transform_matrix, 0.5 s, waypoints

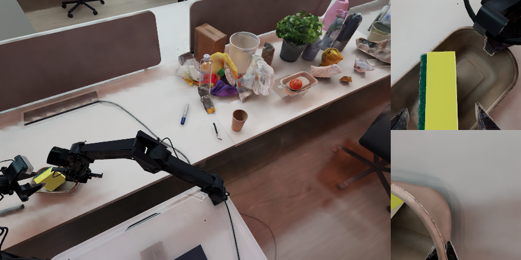R 305 175 40, 18 37 -91, -42 -81 -41, 5. L 336 283 104, 25 -61 -76, -93 -37 -1, 57. Camera -202 -86 862, 51 -28 -82, -46 -89 1
right matrix: 0.891 -0.415 0.182 0.305 -0.453 -0.810 0.372 0.175 -0.008 -0.414 -0.910 0.040; gripper: 0.005
left matrix: 0.273 -0.930 0.248 0.336 -0.706 -0.368 -0.605 0.283 0.654 -0.010 -0.757 0.104; gripper: 0.057

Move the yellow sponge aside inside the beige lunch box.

right gripper: 0.001
left matrix: 0.280 -0.927 0.249 0.342 -0.708 -0.375 -0.598 0.274 0.648 -0.009 -0.762 0.088; gripper: 0.056
